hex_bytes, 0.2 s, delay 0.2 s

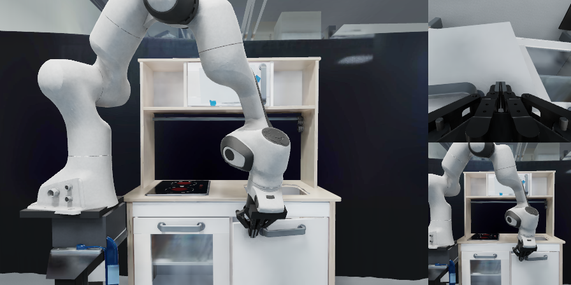R 116 293 813, -10 88 47, -99 -5 -11, 2. Camera 437, 0 3 100, 100 0 0

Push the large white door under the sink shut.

7B38068328267C8824FFF
